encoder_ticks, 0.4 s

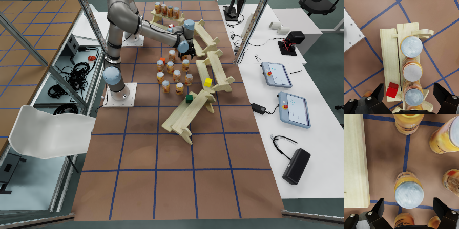R joints 107 -66 98 -122 -90 100, 545 -69 98, 0 1 -100, -99 -13 0, 88. L joints -33 -73 -110 -87 87 -91, 325 601 299, 3 -2 -100, 53 85 0, 88. Camera 428 -1130 1005, -1 49 -87, 100 0 -1
3265,1293,3159,656,1019,3186,88,1670,1216,792,1063,3038,1012,88

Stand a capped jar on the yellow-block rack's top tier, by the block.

3262,1295,3164,649,1014,3187,88,1670,1216,792,1063,3038,1012,88
